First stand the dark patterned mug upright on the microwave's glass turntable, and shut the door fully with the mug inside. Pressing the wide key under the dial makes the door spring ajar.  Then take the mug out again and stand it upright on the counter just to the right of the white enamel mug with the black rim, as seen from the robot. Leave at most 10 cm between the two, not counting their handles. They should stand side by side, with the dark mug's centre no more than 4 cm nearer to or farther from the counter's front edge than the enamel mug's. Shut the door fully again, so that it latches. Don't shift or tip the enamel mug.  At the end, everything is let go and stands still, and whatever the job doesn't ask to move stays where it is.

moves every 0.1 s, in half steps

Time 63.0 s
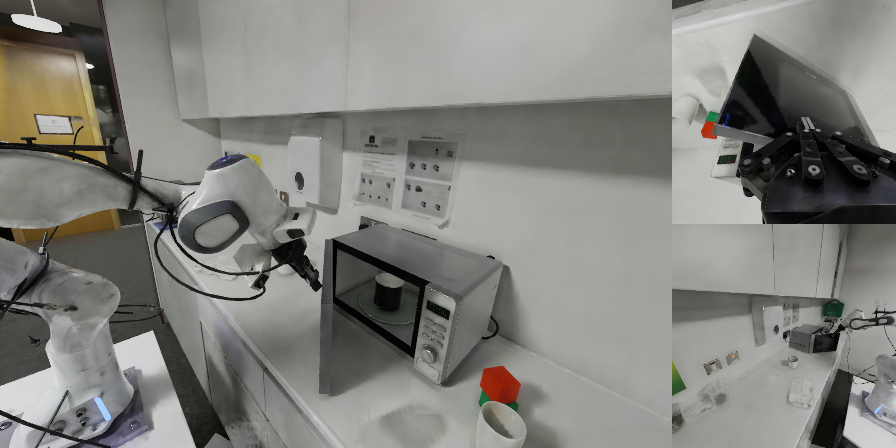C518 R494583394544585529446500584000e355519336

R588520483496496503500
R571518488
R574518493
R578518495
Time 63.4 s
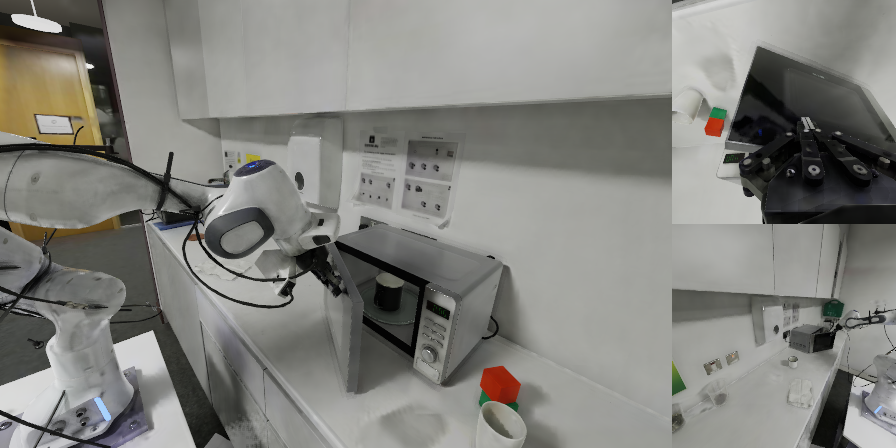C518 R506585392543586528445500584000e365518339

R562516497
R568518498
R575516499
R561514499
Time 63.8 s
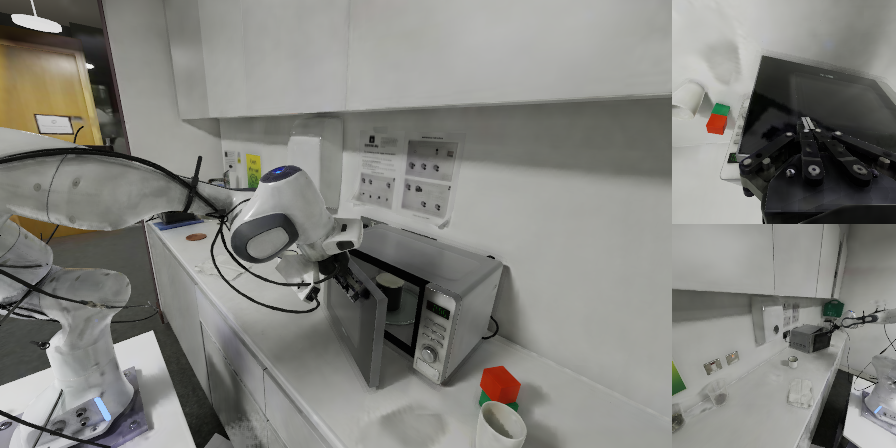C518 R517588391543586528445501584000e375519342

R561512503
R561510505
R566510507
R568512510
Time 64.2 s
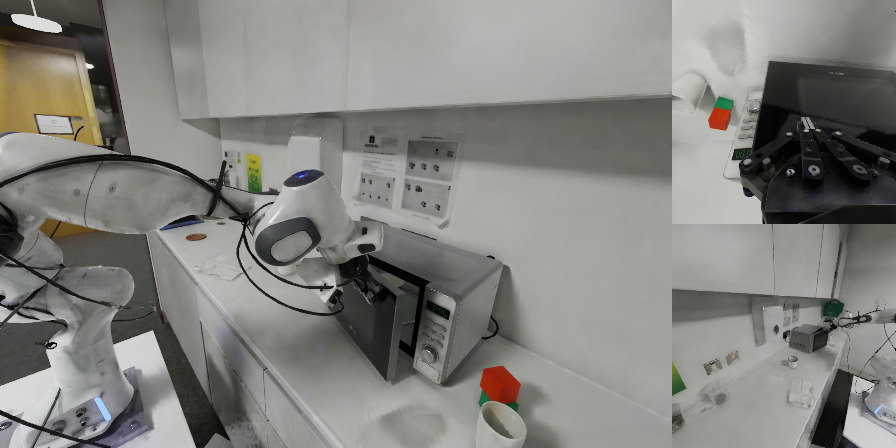C518 R527589391544586526446502584000e384521345

R565510517501496504500
R561512519503494506500
R550512521503494506500
R542512522503494506500
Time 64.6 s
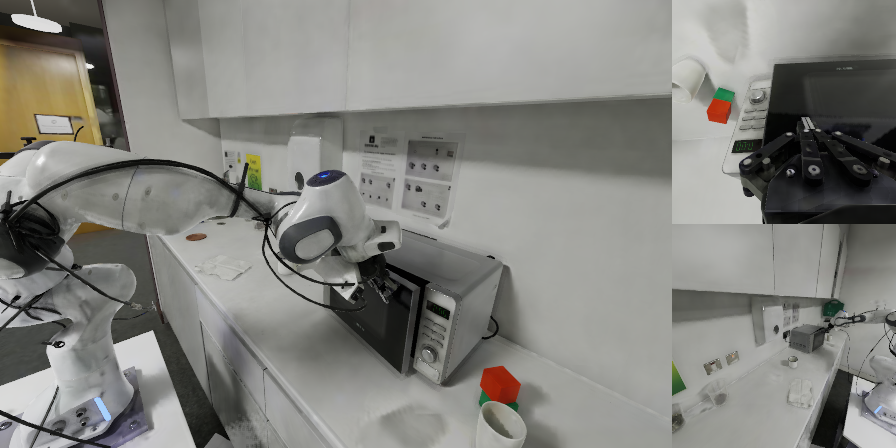C518 R536589394545586526446503584000e393524348

R536512523503494506500
R532512526503494506500
R535510531505496503500
R540508541507496503500
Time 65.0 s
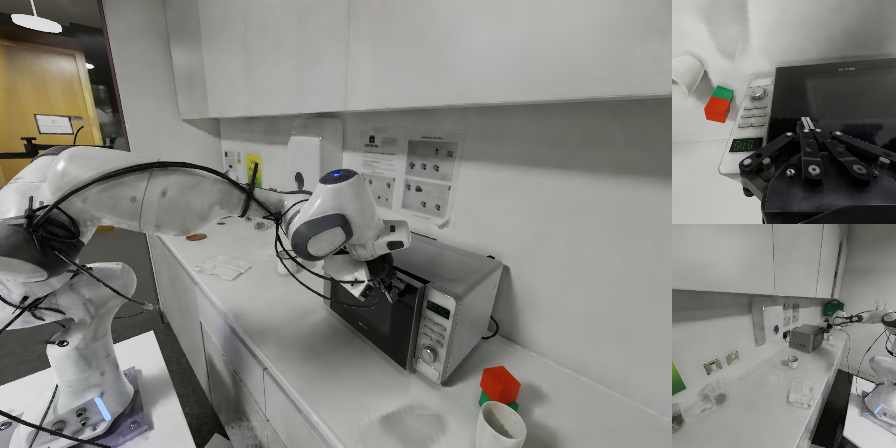C518 R539590395542587525445503584000e397526350

R545508546508496501500
R545506548508496501500
R543506548510496499500
R534508541510498501500
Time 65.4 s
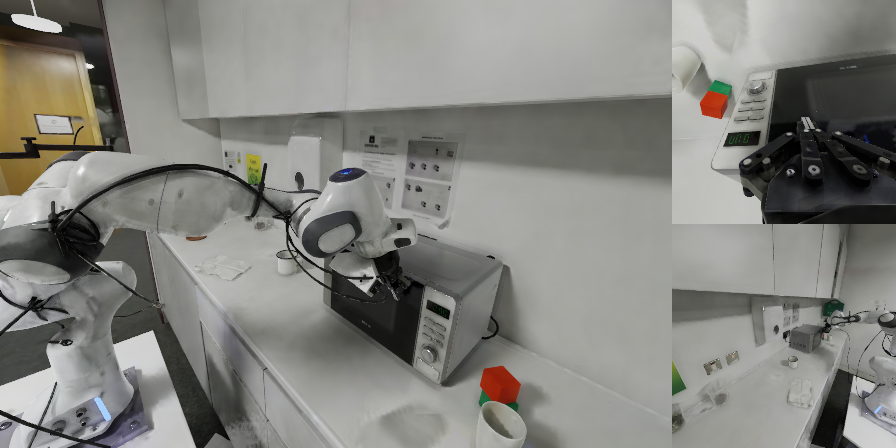C518 R543590398542588524445504583000e401528352

R530508536510498501500
R532506542512498498500
R537504547512498498500
R540504551512496496500
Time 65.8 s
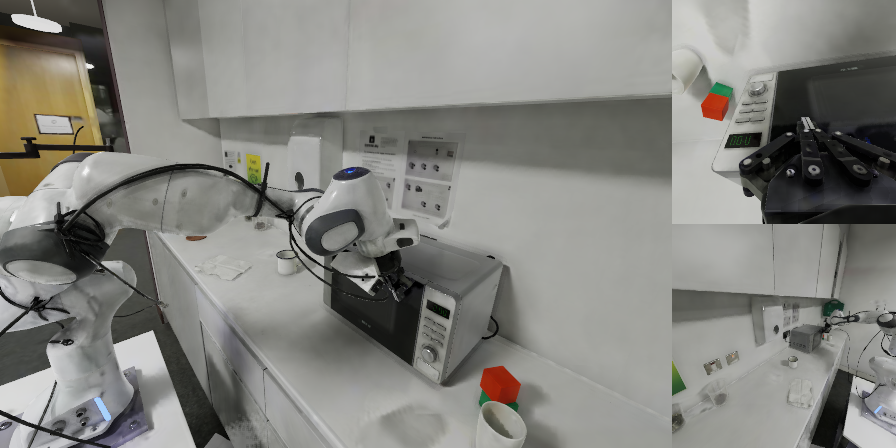C518 R543590398540589522445504584000e402528353

R542504552514496496500
R540504555515496494500
R540504555515496494500
R540504555517496493500
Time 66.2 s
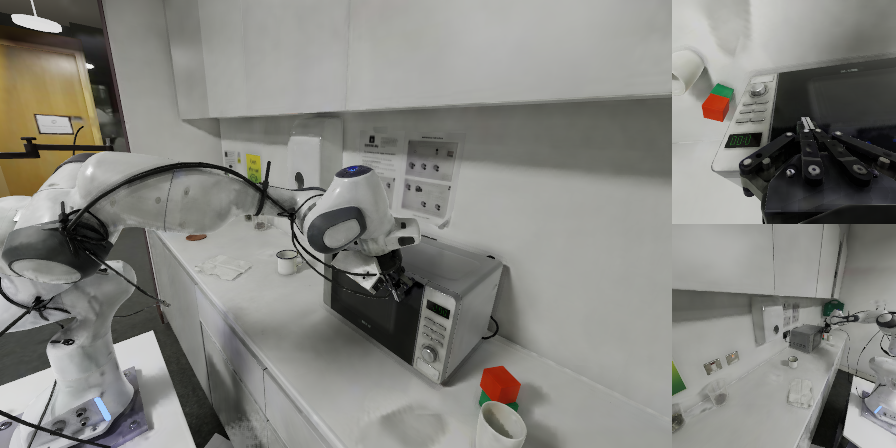C518 R543590397539590521445504584000e402528354

R540504555517496493500
R540504555517496491500
R540504555517496491500
R540504555517496491500
R540504555517498491500
R523508533519498491500
R508512513519496491500
R490518489521496489500
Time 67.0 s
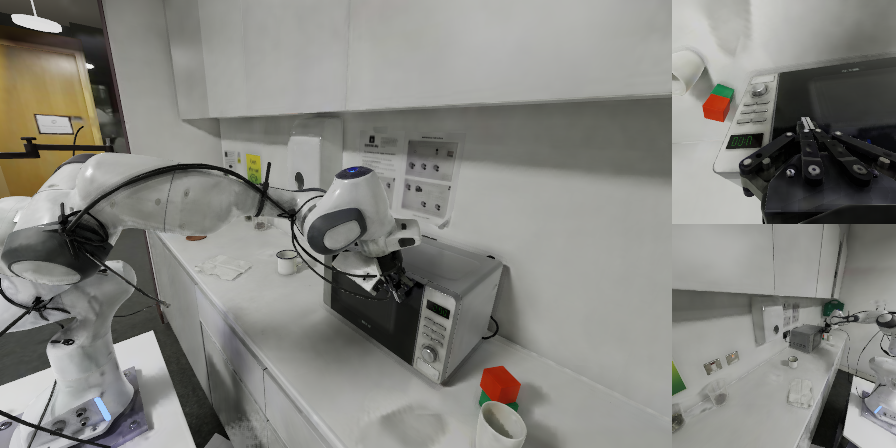C518 R544590397540589522446504584000e402528353

R473522468519494489500
R467522464515494492500
R475536455516490488500
R489550453518488483500
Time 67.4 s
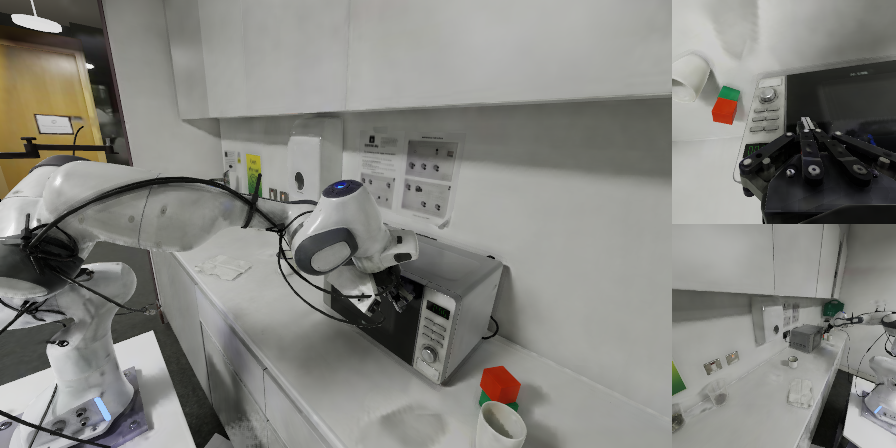C518 R543593389546585527446503584000e398530345

R498558458519486481500
R508566458523484478500
R520568459525482476500
R528568459527482474500
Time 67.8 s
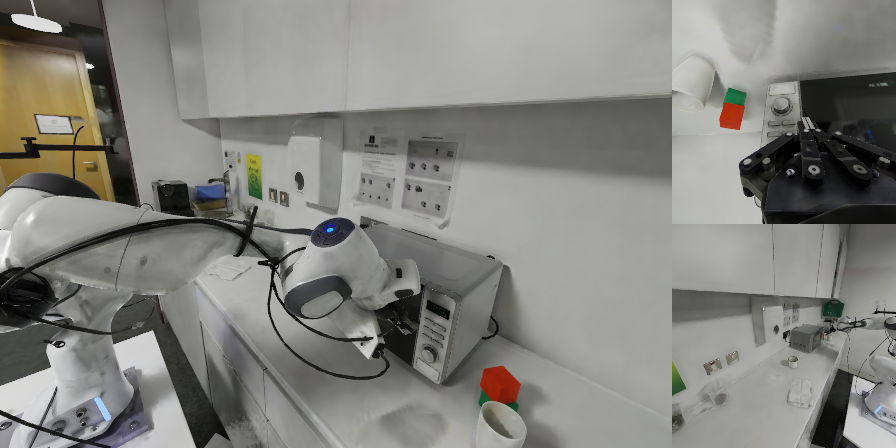C518 R545602381552578536442501582000e398537336

R533572465527484474500
R538576470526484472500
R541572476525486474500
R534550485519490479500
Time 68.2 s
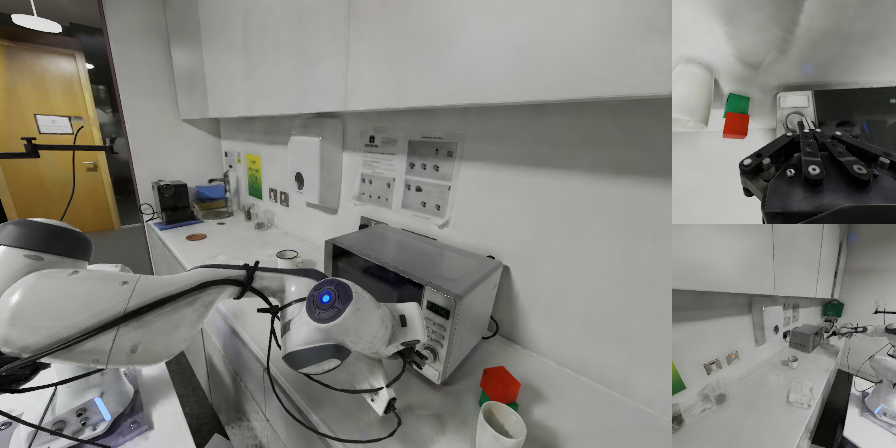C518 R549613376557569545438500579000e400550328

R533542493515492482500
R528532500512496484500
R527526506510496486500
R525522508508496489500
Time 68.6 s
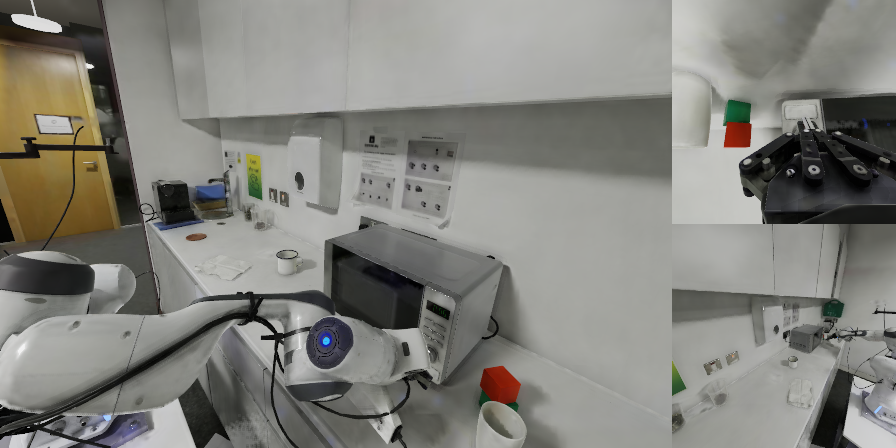C518 R553621374560562550437498577000e402561324

R523520507506496489500
R521516503505498491500
R518514501503498492500
R518512499503498492500
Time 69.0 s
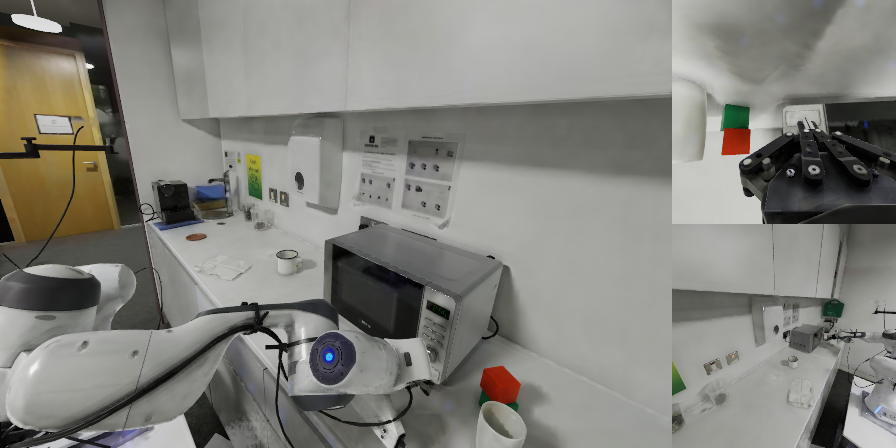C518 R554624375560560552436497577000e404566324

R518510499503498492500
R516510500503498492500
R514506500503500492500
R512500500501500492500
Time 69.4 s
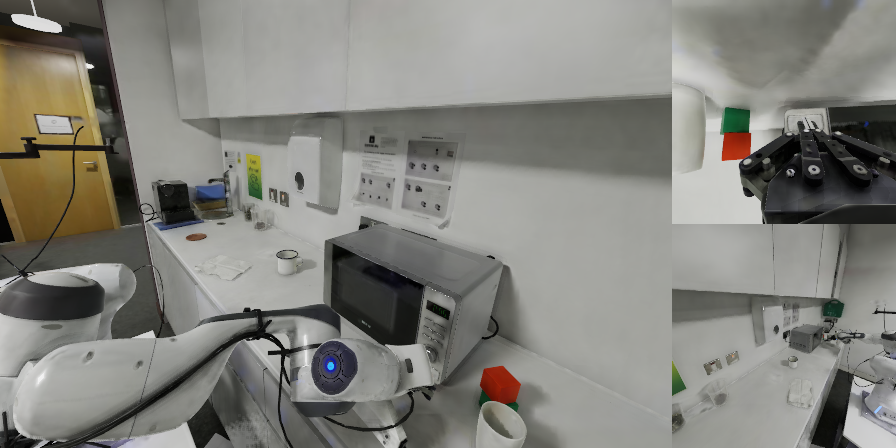C518 R556627375561559553436497577000e405568324

R510496501501498494500
R508494499499498494500
R508492499499498494500
R506492499
R506492499
R506492499
R506492499
R506492499
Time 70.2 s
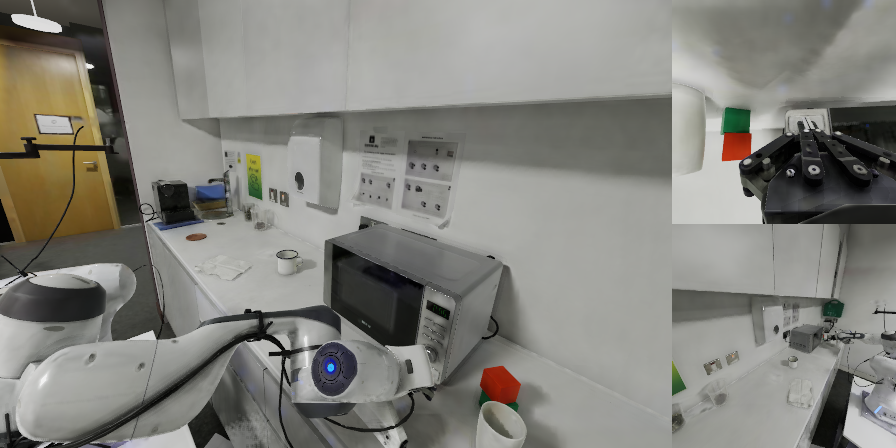C518 R556627375562559553436498577000e405569324

R506492499
R504494499
R504494501
R502496502
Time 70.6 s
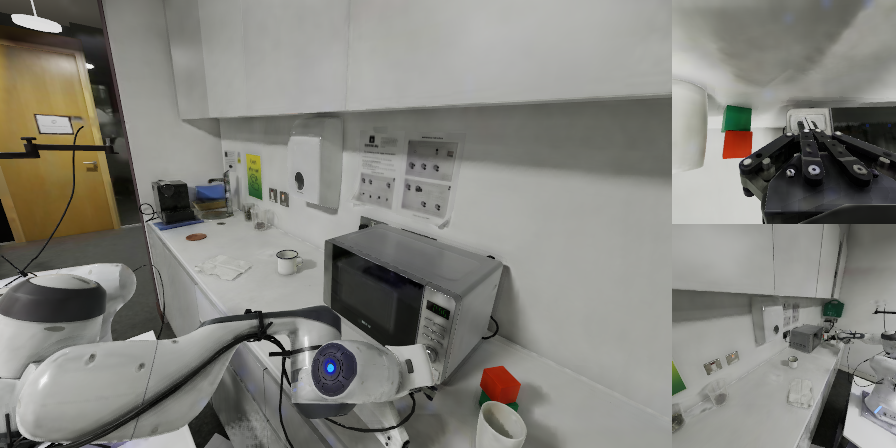C518 R556627375562558552436500577000e405569324

R502496502
R502496502
R501496504
R501494504
R501494504
R501494504
R500494502
R500494502
R500496502
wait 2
R505502503
R507506505
R509512507
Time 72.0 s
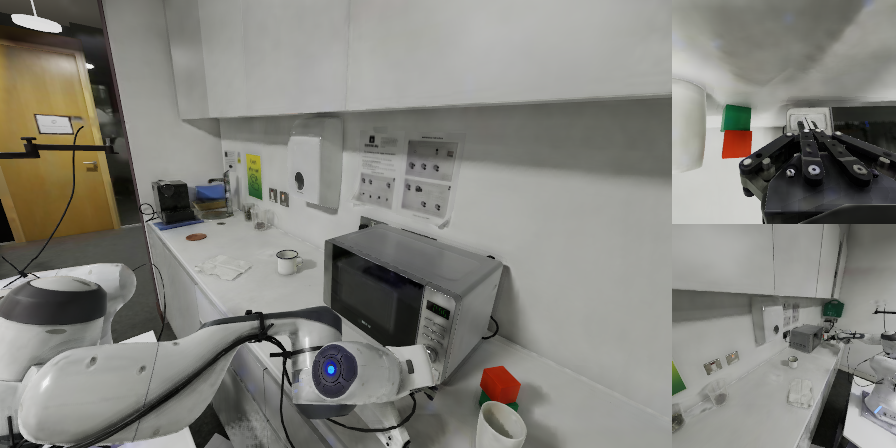C518 R557627375562557553436499576000e405570324

R511512506
R513514506
R513514504
R515516504
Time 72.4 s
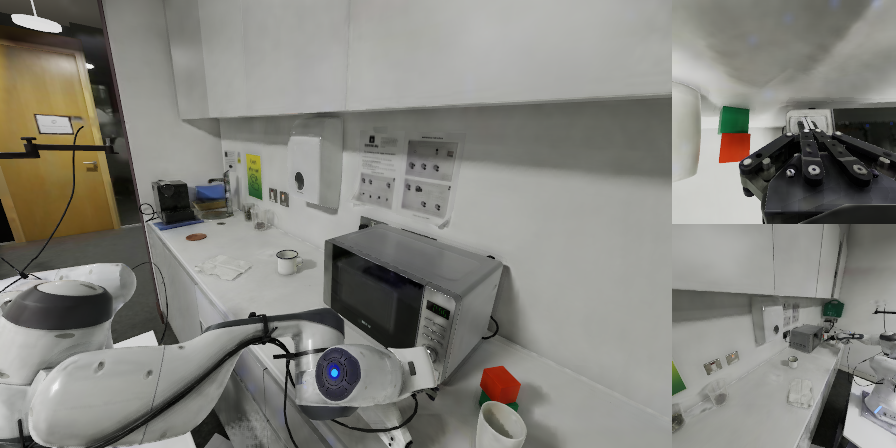C518 R558628377562557554435499576000e407572325

R512516502
R515514504
R515510506
R513506506
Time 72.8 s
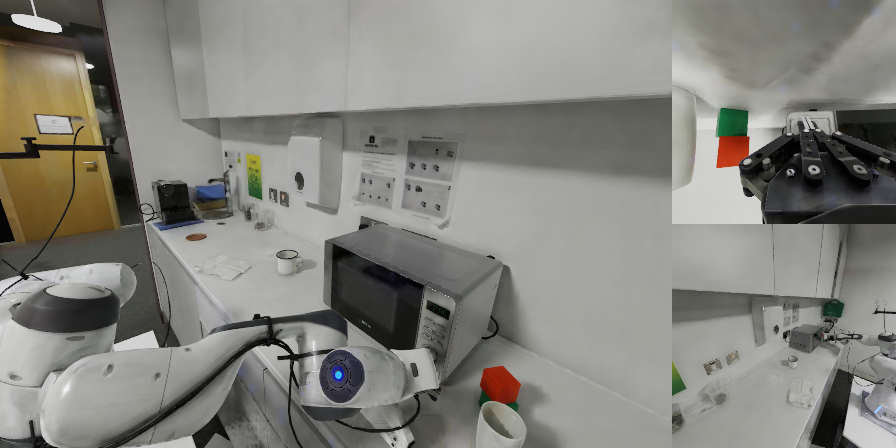C518 R560629378562556554435499576000e408573326

R515504506
R515504508
R513504504
R513506506
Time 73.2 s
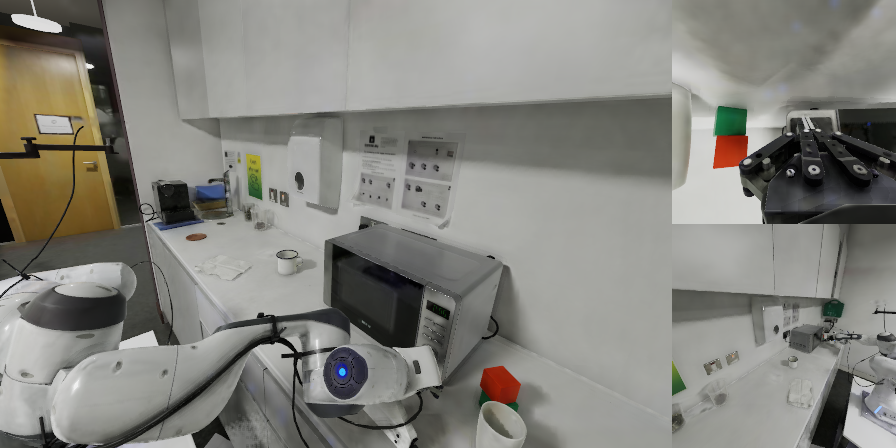C518 R561629379563556554435499576000e410574327

R516506510
R516504512
R518504515
R521504517
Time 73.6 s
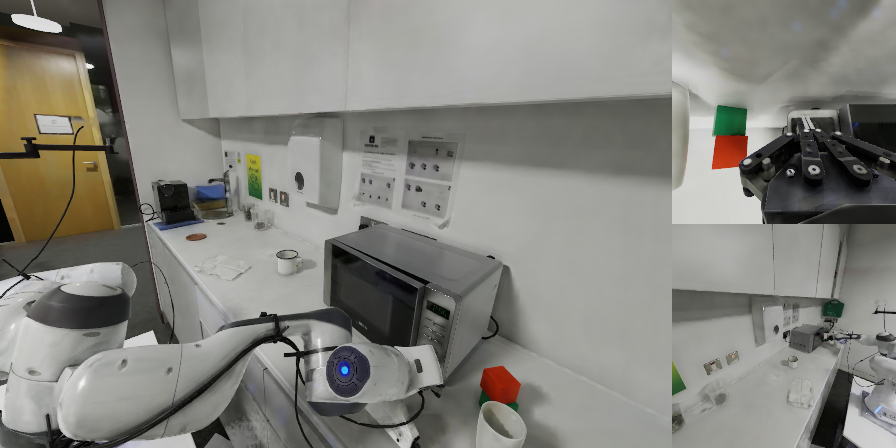C518 R563630380563556554435500576000e410574328

R518504514
R518504515
R500500500500500500500
hold
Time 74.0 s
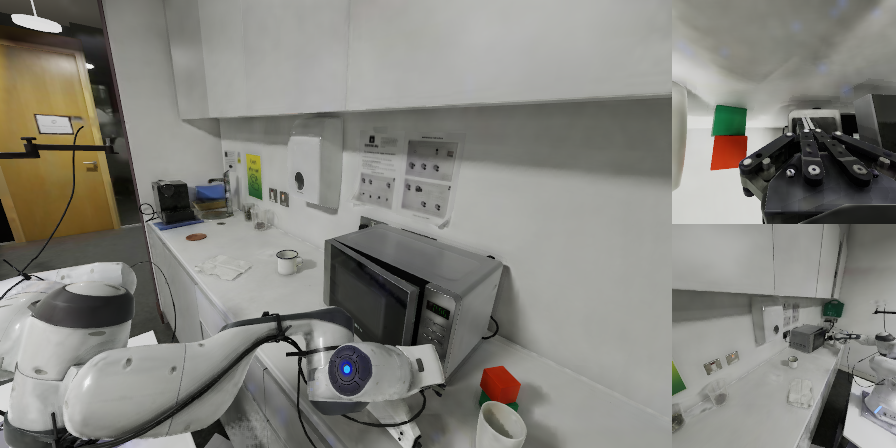C518 R563630380563556554435500576000e411574329

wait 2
R481486481497500505500
R462474461491502509500
R457470456490502512500
R444428460486504518500
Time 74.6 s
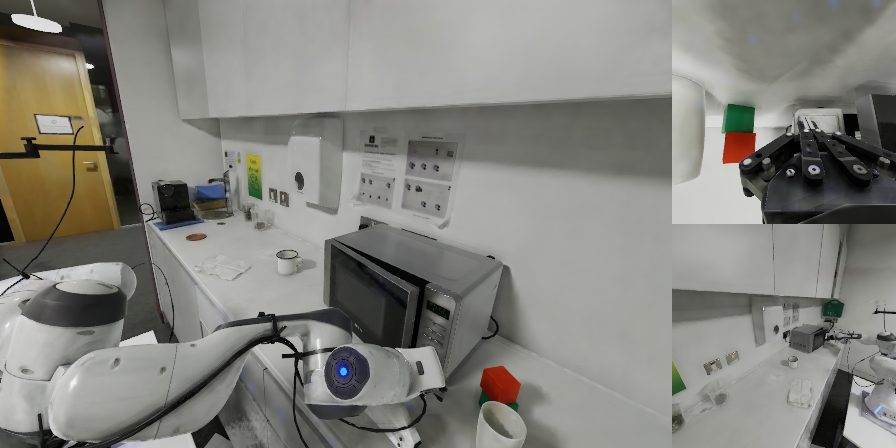C518 R562627375563557552436501577000e409571327

R437392467483506525500
R435362481478508531500
R433348487475508534500
R437346499475510536500
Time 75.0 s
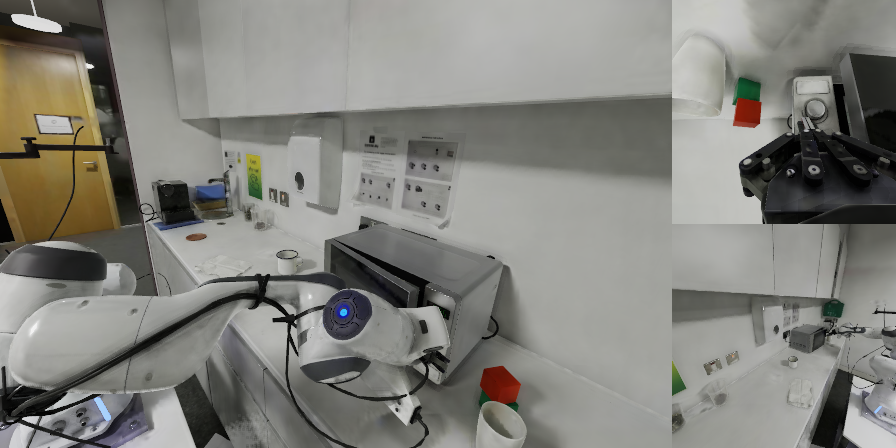C518 R558606373560565547437501578000e404556329

R440350505475512538500
R445356510477514538500
R449356513477516536500
R458362532479516533500
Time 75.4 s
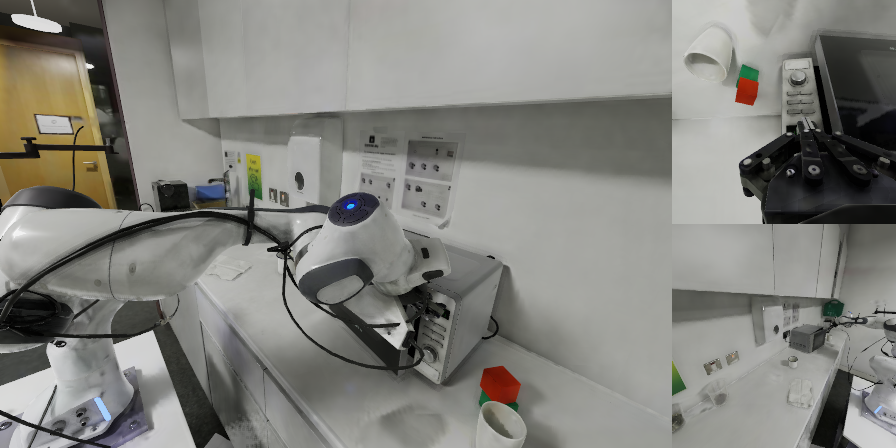C518 R552583376552577537440501580000e401540337

R465368552481516533500
R477408564486514526500
R489446562491512520500
R495482549496510513500
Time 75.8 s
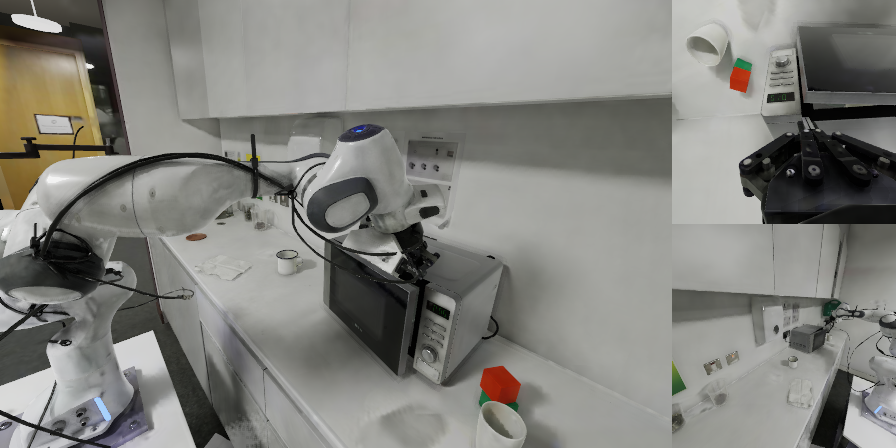C518 R550567387546583530443502582000e403532348

R497502533497508510500
R494508513499506510500
R493512507499506510500
R495512505499506508500
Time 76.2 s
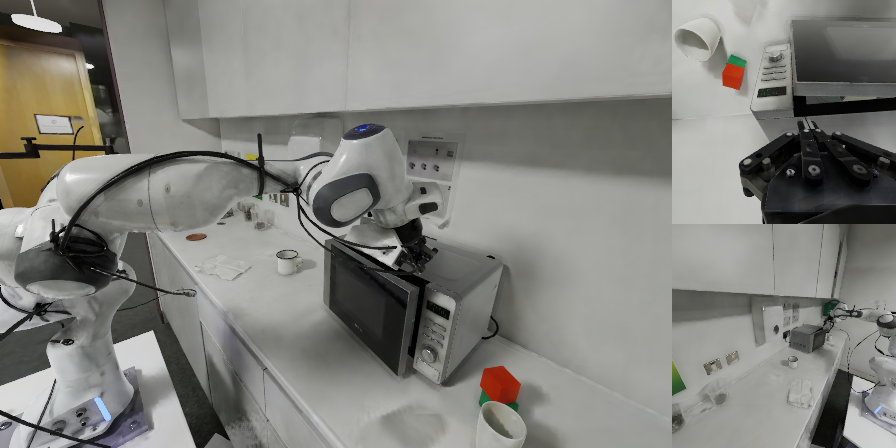C518 R551568392545584530443501582000e405532351

R495514509499506508500
R496516511499506508500
R497516510499506508500
R497516510499506506500
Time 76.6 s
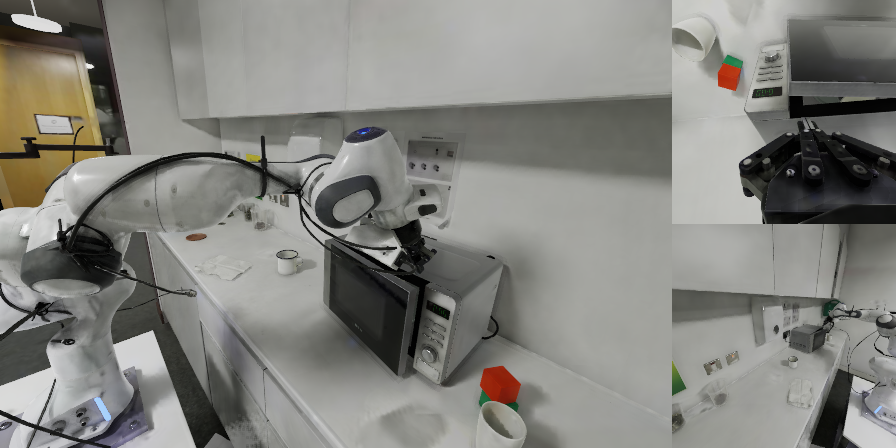C518 R551569394544584530443501582000e406532352

R499514508499506506500
R498510502499506506500
R500508498501508506500
R499506494501508504500
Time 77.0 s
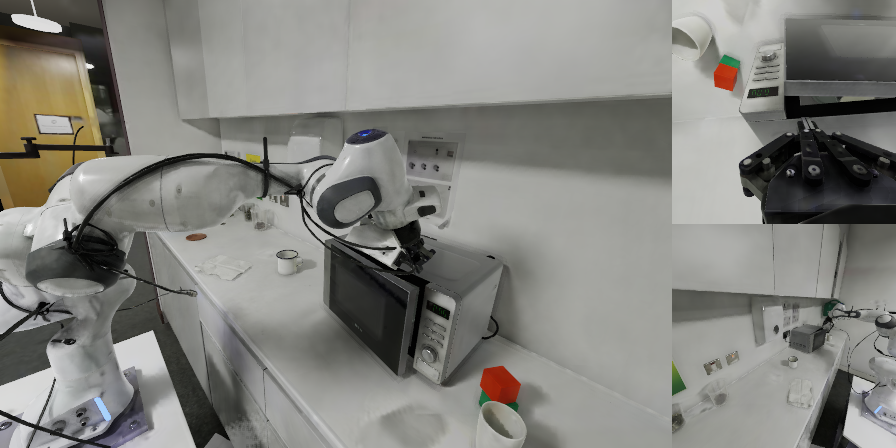C518 R551570396544585530443501582000e406532353

R499506492501508504500
R499506492499506504500
R499506492499506504500
R499506492499506504500
R499506494499506504500
R499506494499506504500
R497504494499506504500
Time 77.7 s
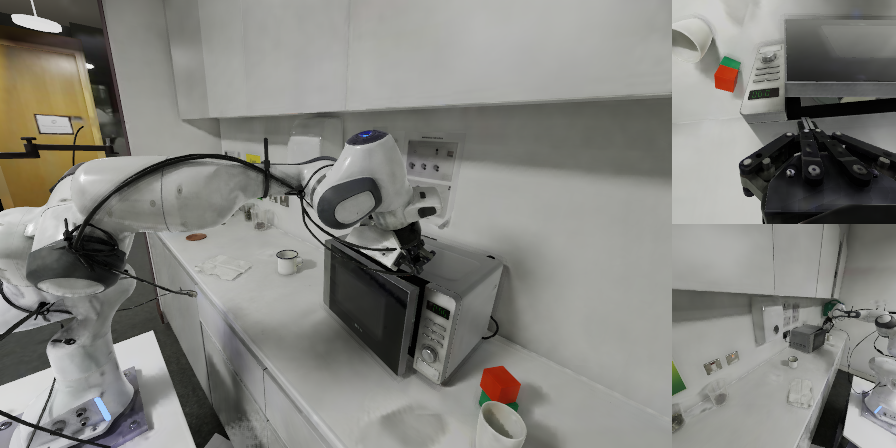C518 R551571395544585530444500583000e406532353

R497502494
R497502494
R497502494
R497502494
R497502494
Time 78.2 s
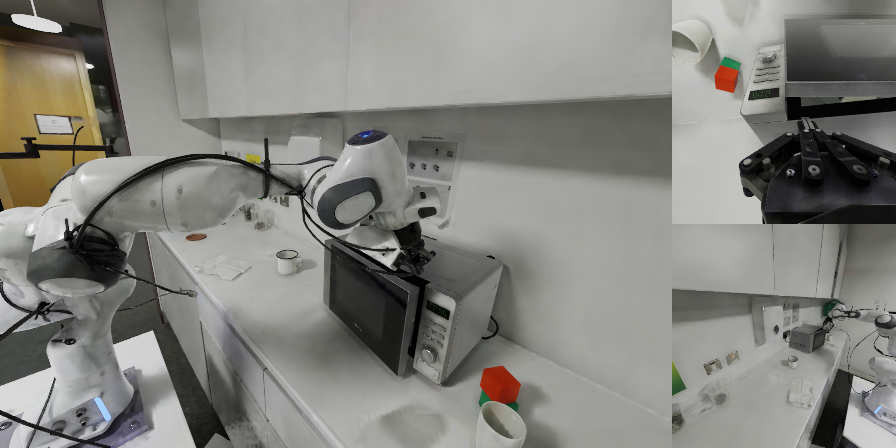C518 R552571395544585529444500583000e406532353

R495502497
R495502497
R495500497
R495500495
R495500495
R495502495
R495502495
R495502495
R495502495
R495502497
R488518498497504507500
R482534501495504509500
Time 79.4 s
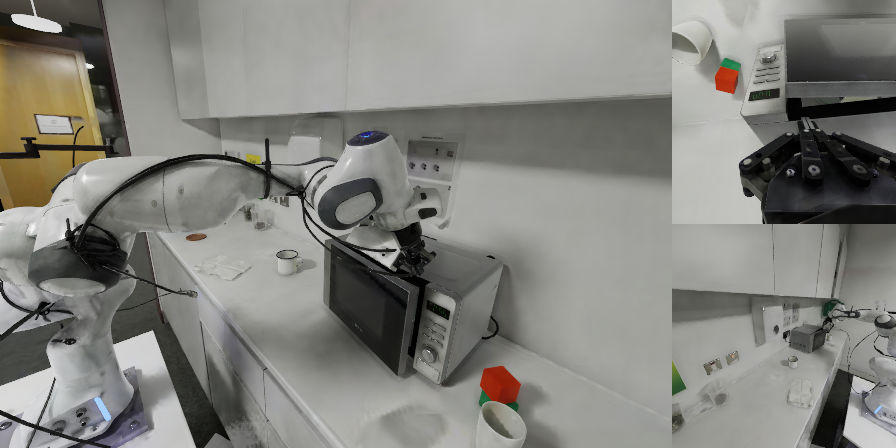C518 R552572395544585529445499584000e407532353

R473546492495504509500
R465556485495502507500
R448554475495502505500
R435548467495504505500
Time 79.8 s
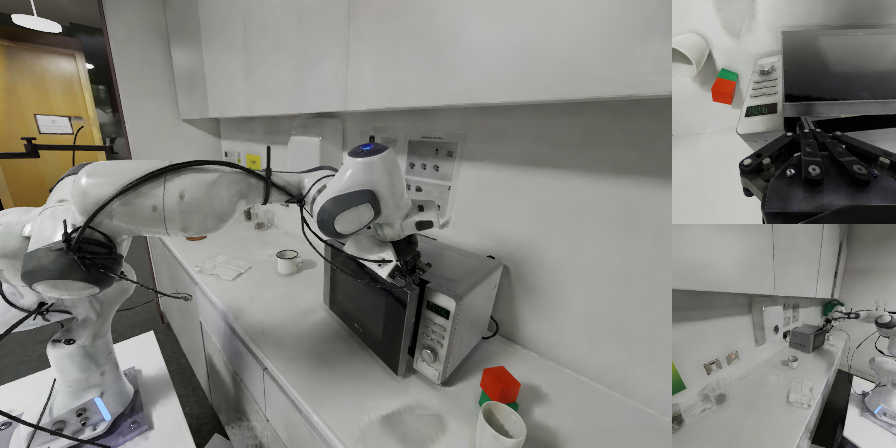C518 R550577395541587528446498584000e406533352

R411538473491506507500
R392530481488506512500
R402526492488506512500
R394524493486506514500
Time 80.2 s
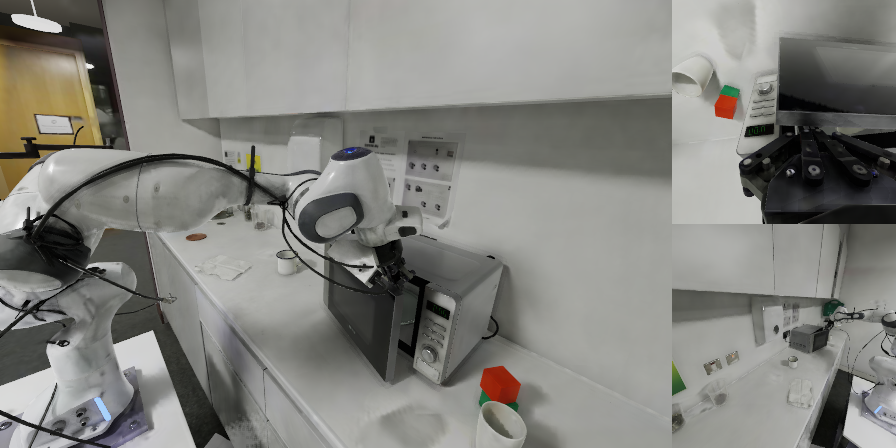C518 R539581391538589525447499585000e398527349

R387524490488506516500
R393524489490506516500
R386522478488506518500
R381524471487506520500
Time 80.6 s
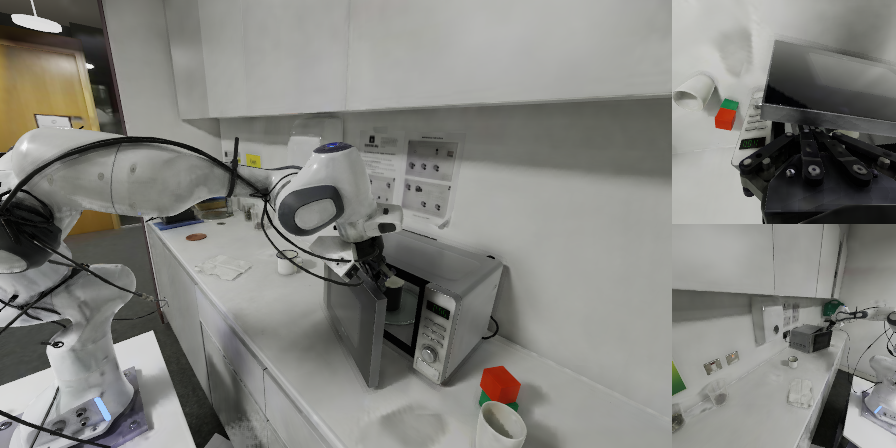C518 R530581391535591522448500585000e391522349

R385524470489504520500
R379524471489504520500
R375526474488502518500
R381528477490502518500
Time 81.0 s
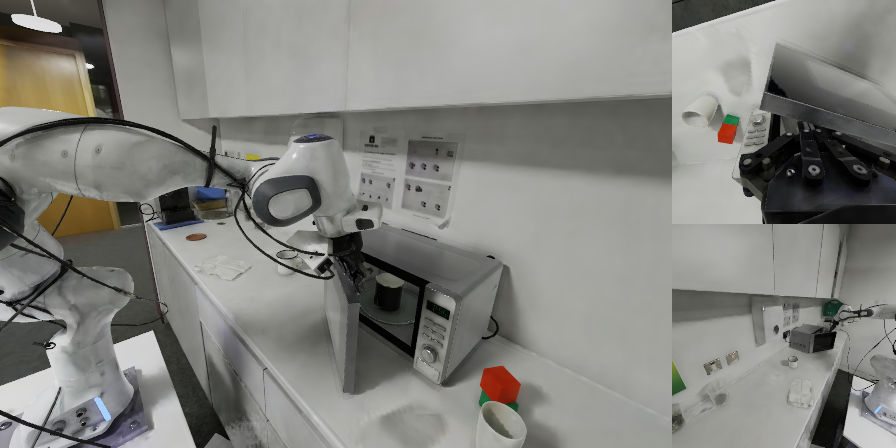C518 R515580387529594517449500586000e379516349

R378532481490502516500
R377534486492500515500
R383534491494500513500
R380536497494502513500
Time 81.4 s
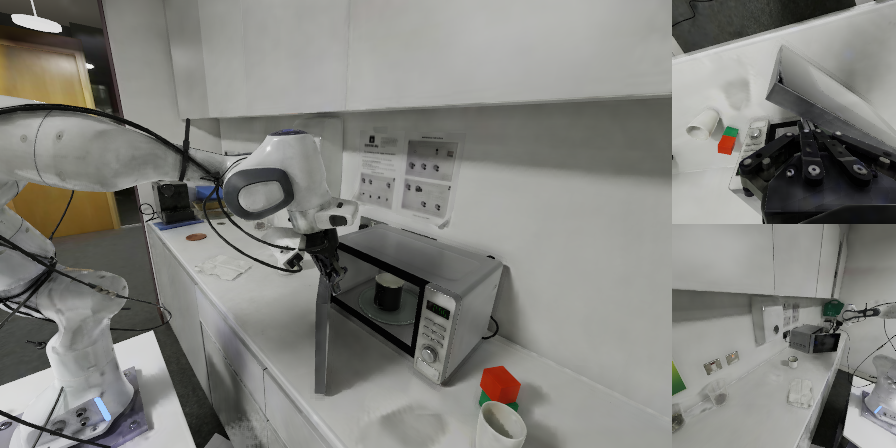C518 R502580385526596514449501586000e368513349

R379536503496502511500
R384534507497502510500
R382532509499500508500
R379530514499500506500
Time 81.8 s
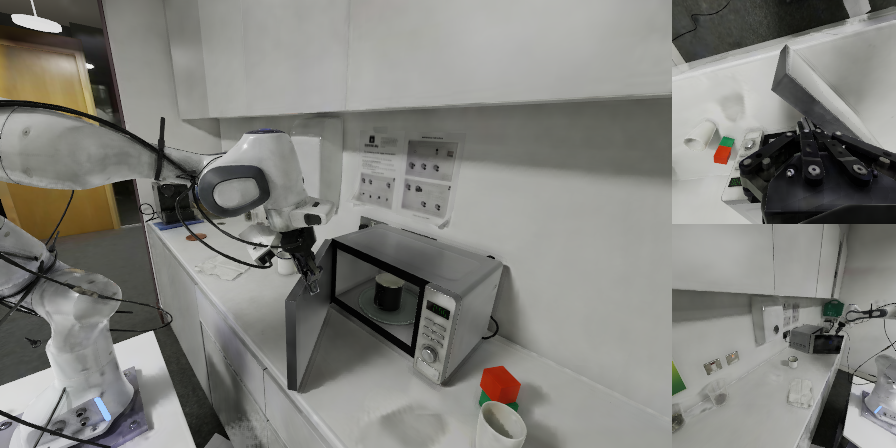C518 R489580386524596513449501586000e358513346

R383528515501500506500
R380528522
R379528528
R391530526
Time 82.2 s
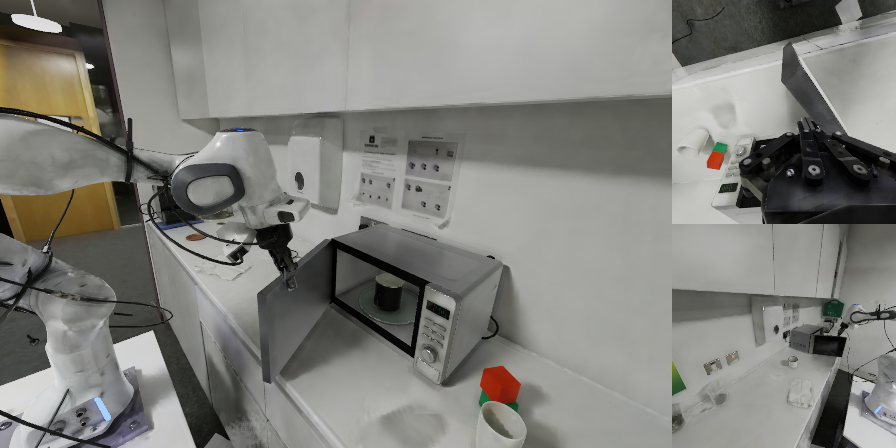C518 R477580390523596514449500586000e348516341

R390530532
R390532536498502502500
R405532530
R402532535
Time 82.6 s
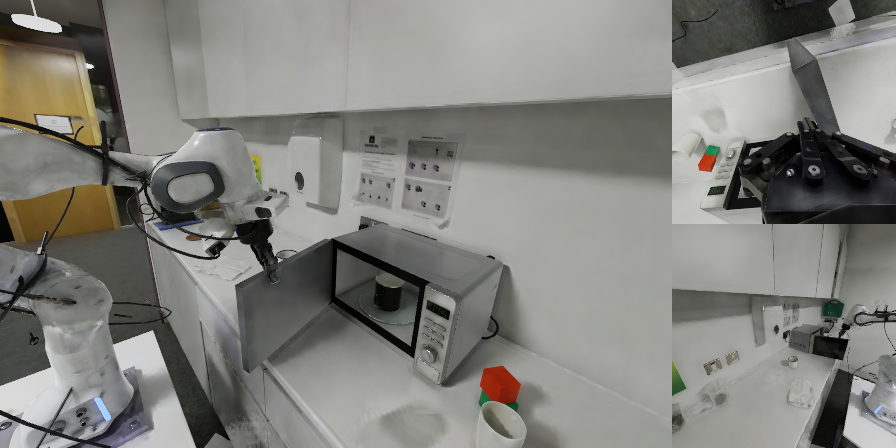C518 R466580396524596515449499586000e340519337

R398532537498502502500
R411532529
R406534532
R402534533496502503500
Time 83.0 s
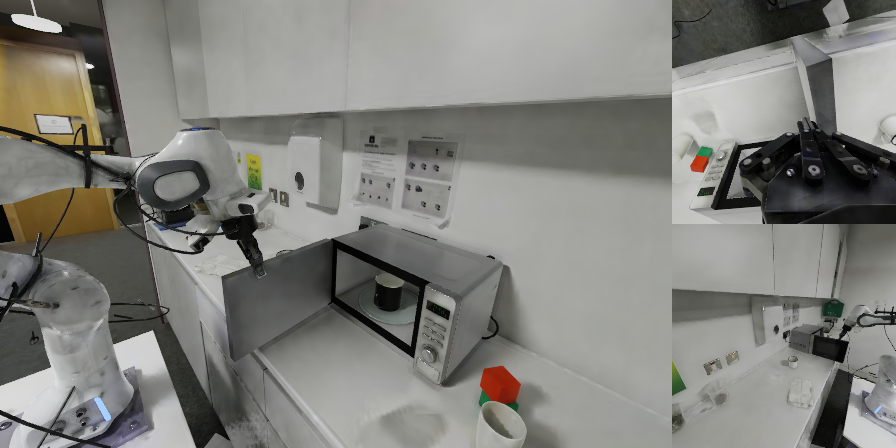C518 R456580402525595516449499586000e335523334

R413534527
R451530495498500500500
R493528463500500498500
R525524436501498496500
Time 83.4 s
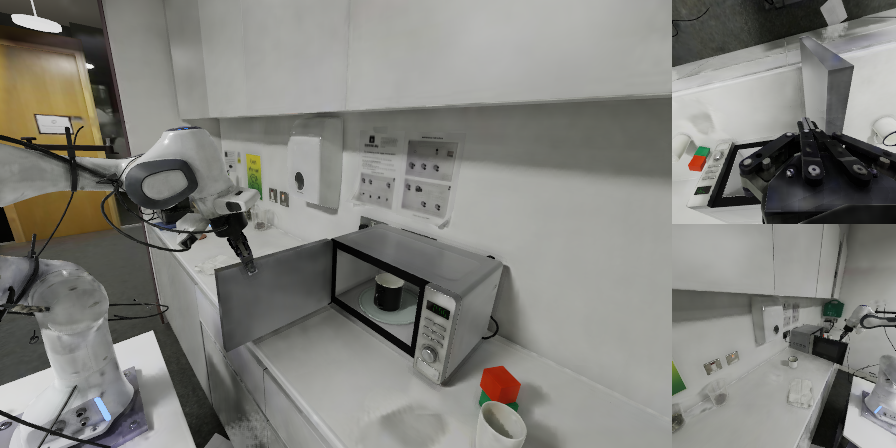C518 R452579403527595517449499586000e331526331

R544522427503496492500
R554516425503494492500
R558514427503492490500
R563512430503492490500
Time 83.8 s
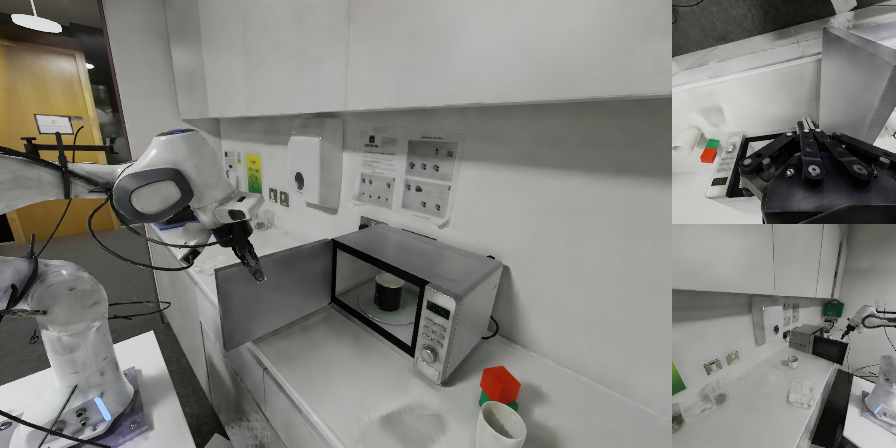C518 R461578392532592522447499585000e331528329

R563512432503492490500
R572520455504488489540
R583528476504486489540
R586534494504484489540
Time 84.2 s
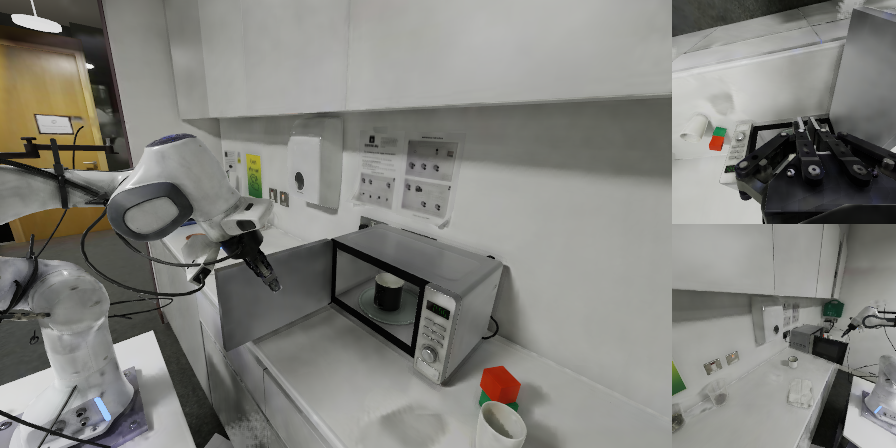C518 R472578384538588528444498583016e335530326

R585544516503482490540
R584548532501482490533
R583552542501482490524
R581554545501484490516
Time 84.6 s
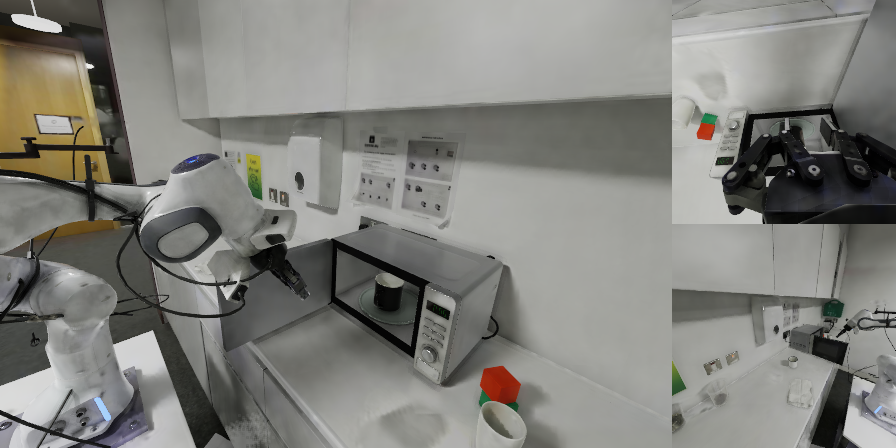C518 R485582389541584536438497578050e346530324

R581554545501484490507
R581552543501484490500
R581550541502484488500
R581548541502482488500
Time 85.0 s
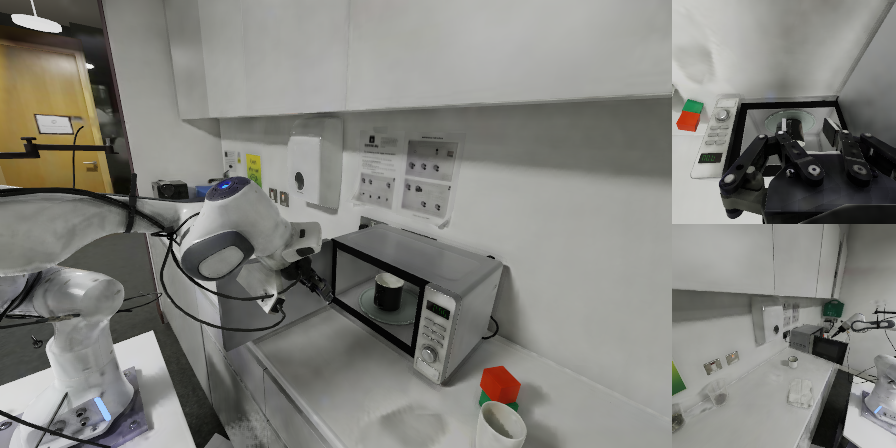C518 R497588395543580543432497573053e360530324

R581546541504482487500
R579546543504482489500
R579544545506484489500
R578540547508484489500
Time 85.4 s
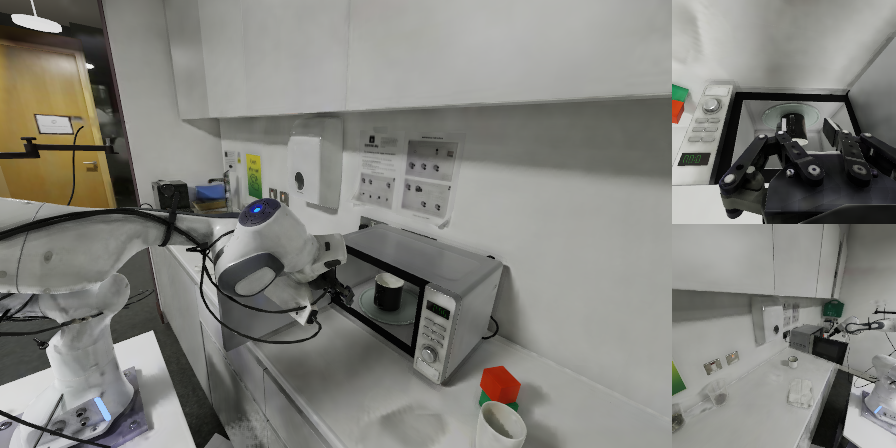C518 R508594401543577548427498569053e372532325

R575536556508484489500
R571534560508486489500
R566530561509488491500
R547522548507490493500
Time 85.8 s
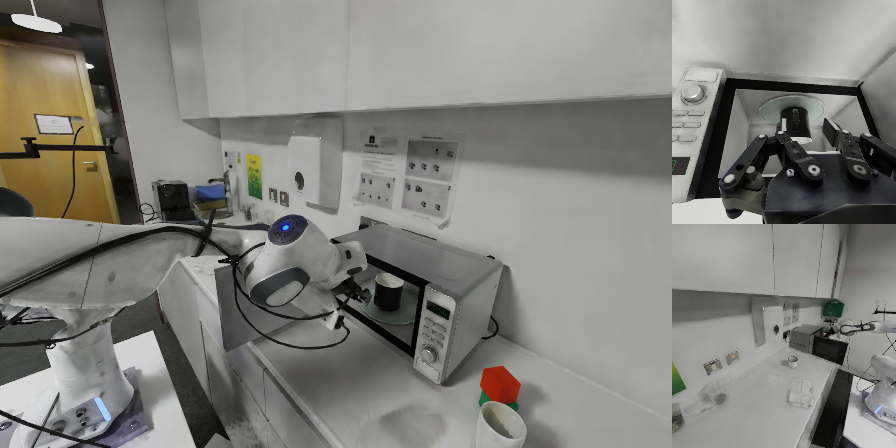C518 R520599410543572554423498564053e387538327

R539516543505494493500
R533510536503496493500
R529508532501498494500
R524508529501498494500
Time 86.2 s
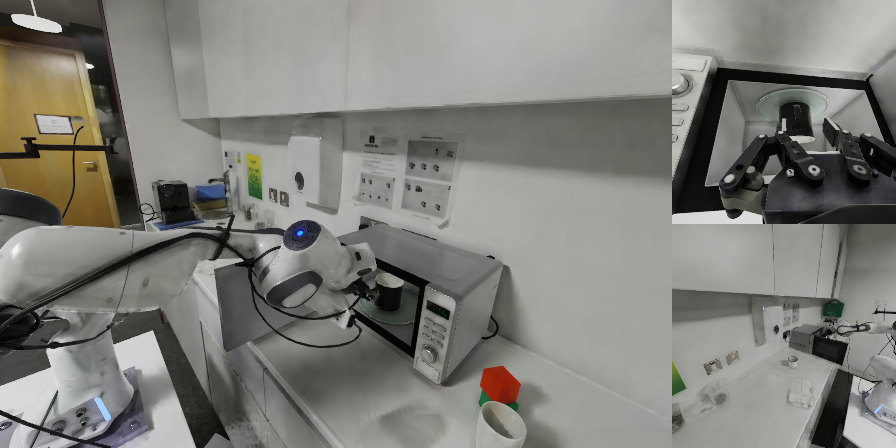C518 R525601415544571556422498563053e393541329

R520508525
R517506522
R515506518
R512506516
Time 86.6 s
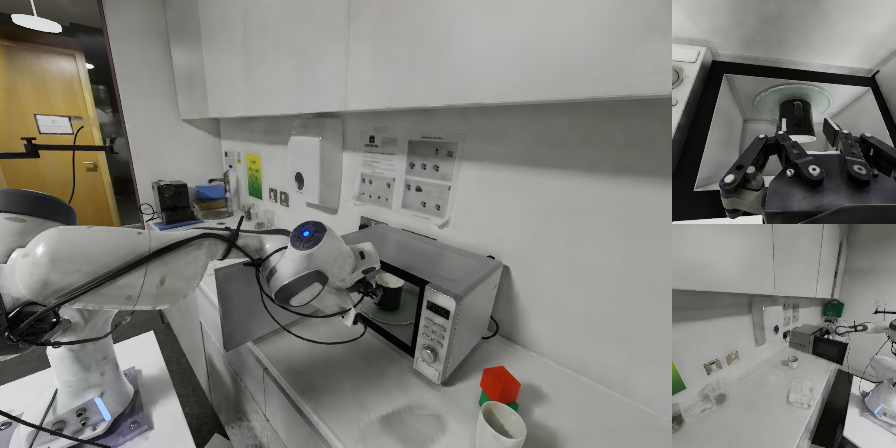C518 R527602418544570556422499563053e396541331

R512506516
R512506516504500497500
R508504513
R505502507
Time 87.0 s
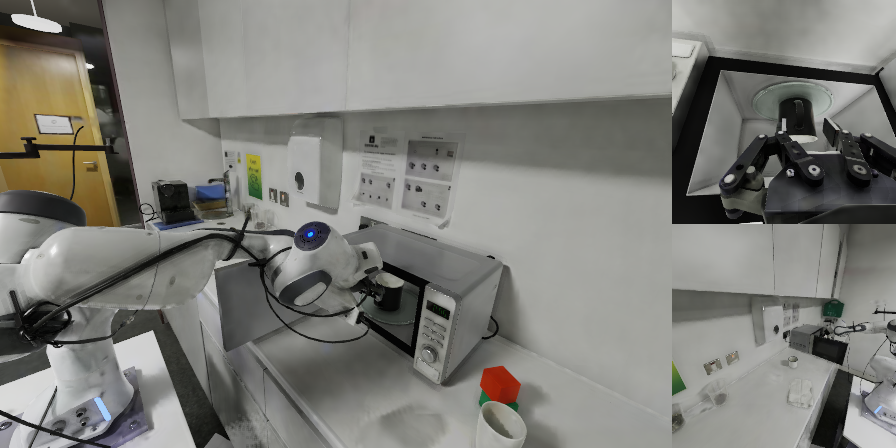C518 R529603420544570556422499562053e398542332

R503500504
hold
hold
R499500504
